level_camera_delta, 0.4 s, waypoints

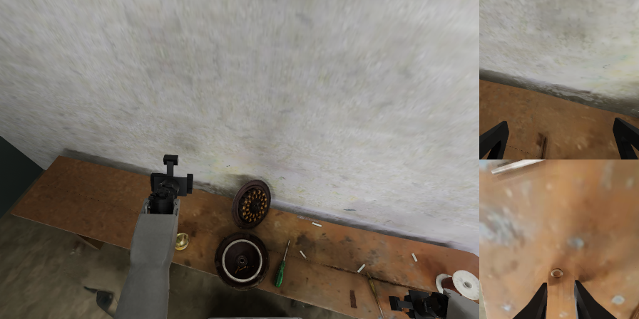R 617 1045 43, 0 100 0, 14 0 99, 23. L -236 730 433, -9 62 78, 99 13 1, 89. Base. Camera 1063, -1 82 57, 100 1 0

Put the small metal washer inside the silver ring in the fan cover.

R498506500499500499496 L500500500 B500500500
